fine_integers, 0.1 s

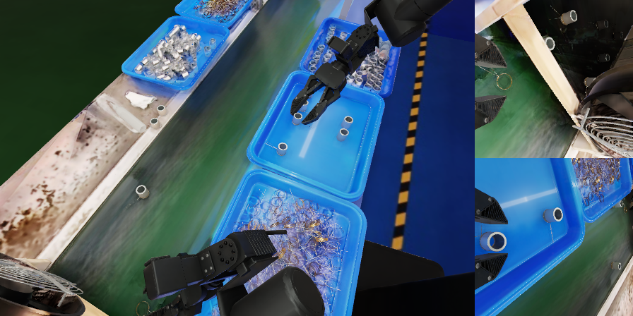R 283 -371 39, 39 66 -64, 87 -50 1, 39. L 439 184 40, 59 49 -64, 64 -76 0, 38. Camera 282 142 596, 18 -49 -85, -94 -34 0
28296,-37129,3911,-21786,-12618,-10247,3864,43882,18367,3970,-24479,-8980,-11559,3836

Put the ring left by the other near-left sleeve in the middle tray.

28073,-37085,3799,-21788,-12605,-10226,4022,43882,18366,3970,-24474,-8972,-11550,3964
